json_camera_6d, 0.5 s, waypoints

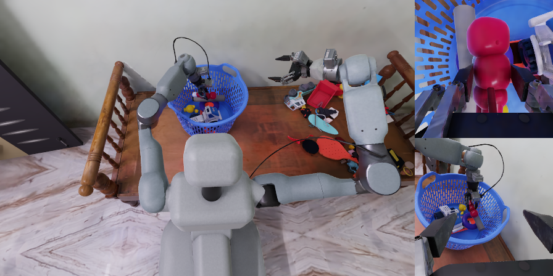R 278 -296 839, -74 -24 63, 38 -92 9, 88. L 0 -268 1268, 36 38 85, -6 92 -39, 46. Camera 1117, 0 -51 -86
{"right": {"position": [0.278, -0.296, 0.839], "rotation": [-0.560, -0.311, -0.768, 0.382, -0.920, 0.094], "gripper": 0.088}, "left": {"position": [0.000, -0.268, 1.268], "rotation": [0.929, -0.090, -0.358, -0.059, 0.921, -0.386], "gripper": 0.046}}

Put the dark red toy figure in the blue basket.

{"right": {"position": [0.278, -0.296, 0.838], "rotation": [-0.560, -0.310, -0.768, 0.381, -0.920, 0.094], "gripper": 0.089}, "left": {"position": [0.007, -0.247, 1.305], "rotation": [0.931, -0.090, -0.354, -0.060, 0.918, -0.392], "gripper": 0.000}}
